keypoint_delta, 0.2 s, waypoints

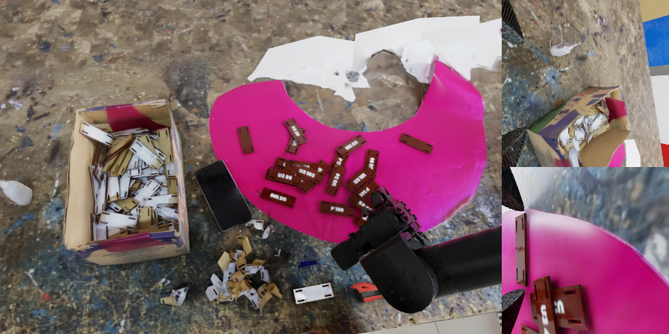R 361 762 245, 56 75 35, -52 -1 85, 89. L -477 516 46, 18 59 79, 98 -2 -22, 95. Camera 757, 0 90 44, 100 0 0

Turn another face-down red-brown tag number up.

R500499500490500515510501484
